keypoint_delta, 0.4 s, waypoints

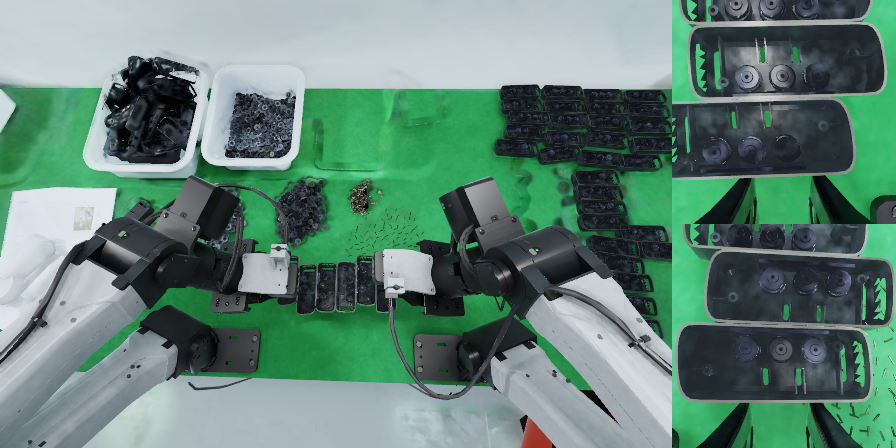R 92 536 96, -49 87 2, 0 -3 100, 27. L -122 541 98, 46 89 -3, -2 -2 -100, 28. Camera 604, -3 93 35, 100 3 0

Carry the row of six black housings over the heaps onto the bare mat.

R493533499480486500480488491 L502529499527485507529481498
